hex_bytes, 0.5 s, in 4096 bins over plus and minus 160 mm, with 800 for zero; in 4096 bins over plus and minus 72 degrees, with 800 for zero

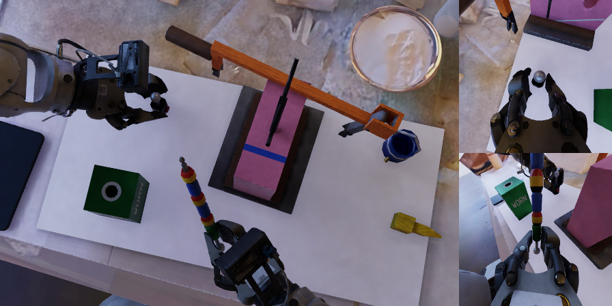R -24 792 38, -68 31 67, 73 19 65, 16. L -114 825 244, 81 58 2, 2 0 -100, 27. Camera 864, 0 98 20, 100 0 0

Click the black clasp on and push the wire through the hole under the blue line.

800800800800800800FFF7F27F57EE7F9808806FFF
